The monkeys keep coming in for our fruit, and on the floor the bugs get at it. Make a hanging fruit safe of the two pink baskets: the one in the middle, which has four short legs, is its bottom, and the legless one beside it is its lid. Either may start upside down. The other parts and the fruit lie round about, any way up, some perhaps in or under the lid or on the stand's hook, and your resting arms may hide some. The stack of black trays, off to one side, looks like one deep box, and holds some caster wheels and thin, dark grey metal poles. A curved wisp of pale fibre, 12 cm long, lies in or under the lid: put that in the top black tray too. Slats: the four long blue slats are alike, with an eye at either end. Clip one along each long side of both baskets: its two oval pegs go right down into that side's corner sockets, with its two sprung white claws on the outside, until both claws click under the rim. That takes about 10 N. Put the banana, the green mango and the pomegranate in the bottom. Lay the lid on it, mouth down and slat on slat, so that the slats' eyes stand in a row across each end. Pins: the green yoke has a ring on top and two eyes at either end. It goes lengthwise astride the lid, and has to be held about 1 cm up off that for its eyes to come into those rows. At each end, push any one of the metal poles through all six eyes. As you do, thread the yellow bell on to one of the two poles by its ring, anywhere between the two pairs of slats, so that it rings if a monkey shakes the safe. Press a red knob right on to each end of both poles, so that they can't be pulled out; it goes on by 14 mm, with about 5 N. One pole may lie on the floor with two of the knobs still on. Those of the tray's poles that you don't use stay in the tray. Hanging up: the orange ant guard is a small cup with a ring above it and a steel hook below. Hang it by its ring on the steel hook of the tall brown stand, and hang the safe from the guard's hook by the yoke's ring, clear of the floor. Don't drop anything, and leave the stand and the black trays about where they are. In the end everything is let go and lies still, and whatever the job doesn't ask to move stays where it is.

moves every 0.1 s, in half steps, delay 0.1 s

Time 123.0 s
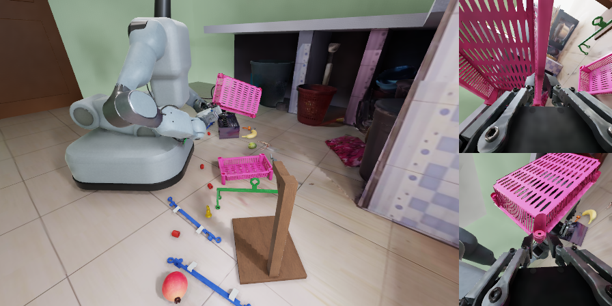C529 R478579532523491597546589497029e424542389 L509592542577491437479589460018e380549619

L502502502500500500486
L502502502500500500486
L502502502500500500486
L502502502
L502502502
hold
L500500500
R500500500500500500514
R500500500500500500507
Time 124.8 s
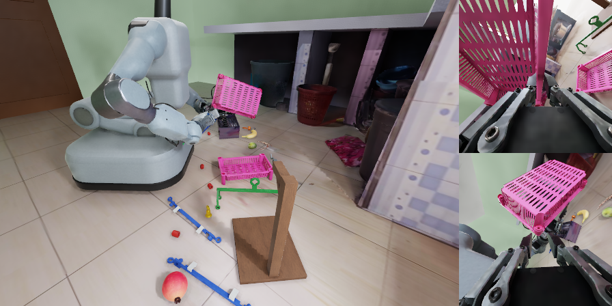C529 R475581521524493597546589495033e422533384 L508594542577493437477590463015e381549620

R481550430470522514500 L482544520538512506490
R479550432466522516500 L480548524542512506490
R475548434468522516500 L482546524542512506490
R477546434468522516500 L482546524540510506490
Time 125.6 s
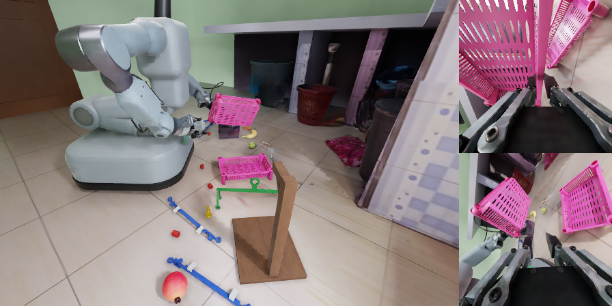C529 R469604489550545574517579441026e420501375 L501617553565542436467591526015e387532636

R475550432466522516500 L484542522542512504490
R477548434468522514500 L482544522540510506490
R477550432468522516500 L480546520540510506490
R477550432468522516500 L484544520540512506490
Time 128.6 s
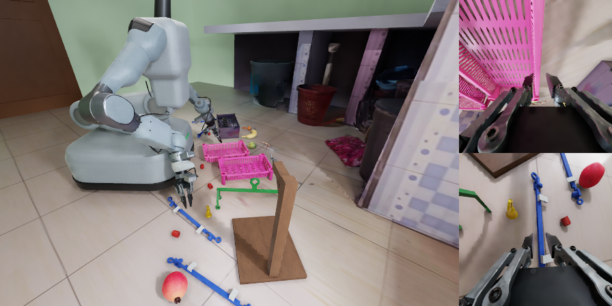C529 R453664412520583447436470429026e405542391 L483662576541591508480500598025e398551628

R508534474 L578472517484476512539
R506526478 L592486519480472516520
R504522482 L606490529480470516509
R504522482 L602494531480470516500
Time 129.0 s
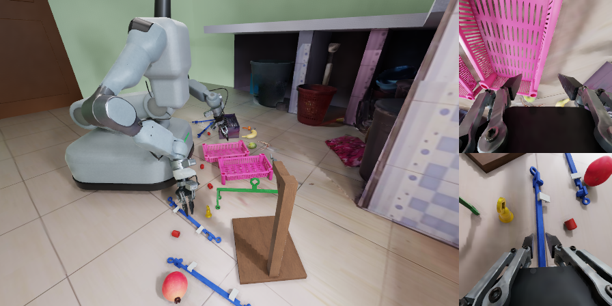C529 R455671407520582447436470429026e406544393 L495657576526597500461511592074e405556626

R504516488e492508508 L602494531480470516500
R504510490e490506506 L598496529480468518500e596524489
R500506494 L600496531480468518500e606512495
R498502496 L598498535482470518500
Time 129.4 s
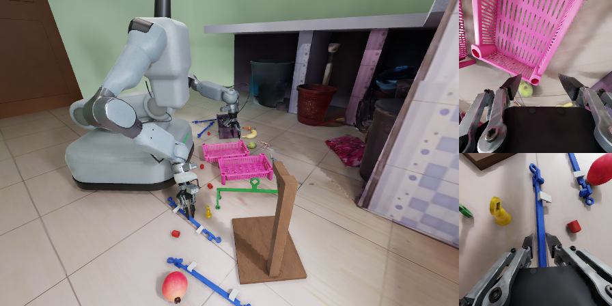C529 R456674405520582447436470429026e405546394 L514656580514598487440518578075e421563621

R496500500500500500474 L594500531480470520500
R496500500500500500474 L594500527480470520500e614492487
R498500500500500500485 L588504529482472518500e612478495
R500500500500500500485 L578510529484474518500
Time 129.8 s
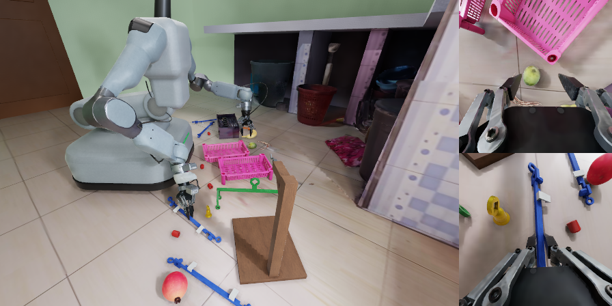C529 R456674404520582447436470429016e405546394 L532655584504596474423520560075e442564618

R500500500500500500485 L544526512490484512500
L518536498498494506500e540490492
L498534494e520486506
L498522498
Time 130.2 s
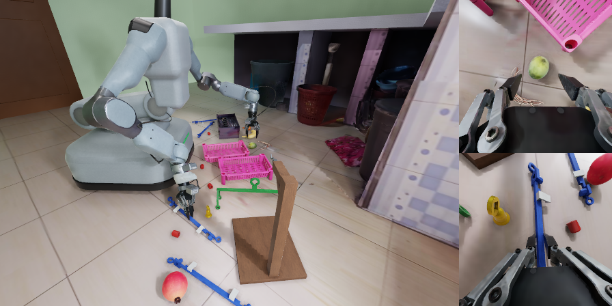C529 R456674404520582447436470429016e405546394 L541660586500595468416517551075e455562615

L500510500
hold
hold
hold
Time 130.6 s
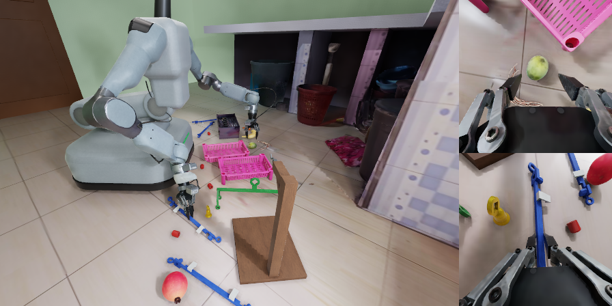C529 R456674404520582447436470429016e405545393 L540662586499595469416517552075e456561616

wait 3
R500468500 L500500498504506496495
R500436500 L500500496508512492495
R528414510504496498490 L496500492512518488500
R554406522510492496490 L494500490516524484500
R576398525512490494490 L494500486518526484500e486486526
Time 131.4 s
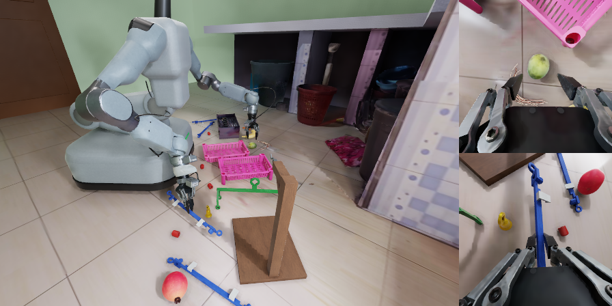C529 R458662404521583448437471428016e406537388 L541662586504597476423518561071e454561617

R584396527514490494490e520434466 L494500484518526484500e492482526
R592398531516488492490e520434470 L498518488512520490500
R590402531516486492490 L500536484506512496500
R586414533516484492490 L500542492
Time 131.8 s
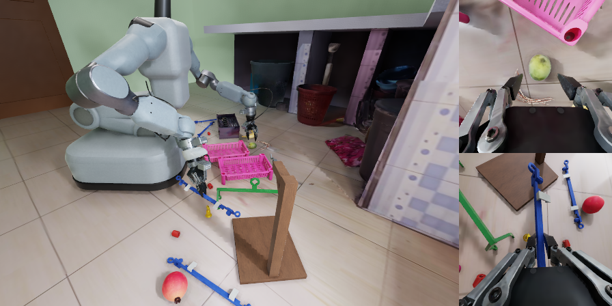C529 R473644408527586457441479422016e410525381 L541664584510598484434518573071e452559620

R590424535518482490490 L500536496
R588440539522480490490 L502532500
R586450539524478488490 L500532498e516496496
R584466541526476488490 L500522498e514492500
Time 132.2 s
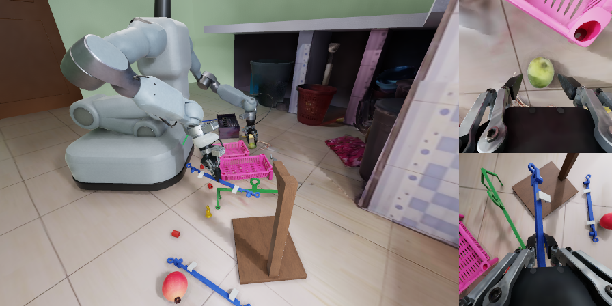C529 R492628417538590476453497412016e416510376 L541672581510598485436518575071e455561616

R582480543528474488490 L500514504
R580490539528474486490 L502506504
R580496537530474486490
R578500537530474488490 L500500500500498500460
